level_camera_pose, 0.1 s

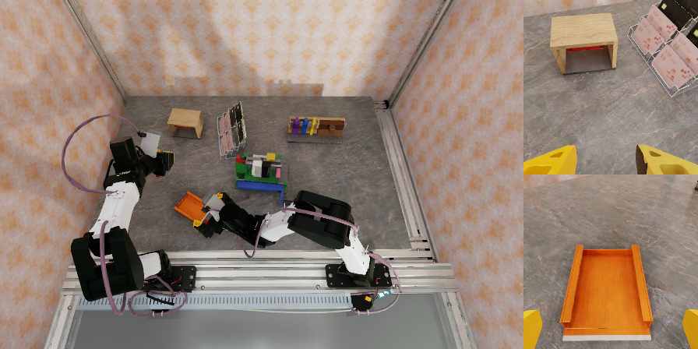R -176 895 368, -78 39 49, 53 0 85, 91. L -314 782 521, 22 57 79, 96 -1 -26, 37. Camera 953, 1 87 49, 100 -1 0
R456724342422539549553500585091 L422695380522557579596499474037

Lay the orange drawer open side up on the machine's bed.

R456724342422539548552500585092 L422696380522557579596499474038
